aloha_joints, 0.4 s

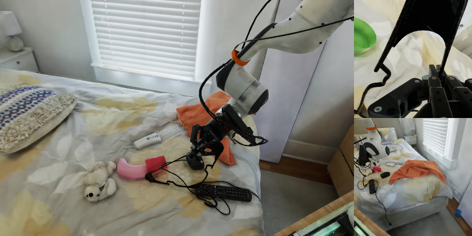R joints 4 31 18 -127 79 114 -19, 383 396 209, -32 91 -27, 62 42 66, 6. Camera -51 667 710, 73 -36 -58, -43 -90 3
[0.063, 0.549, 0.307, -2.218, 1.375, 1.982, -0.332, 0.07]

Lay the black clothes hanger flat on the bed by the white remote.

[0.045, 0.385, 0.301, -2.345, 1.350, 1.955, -0.232, 0.00]
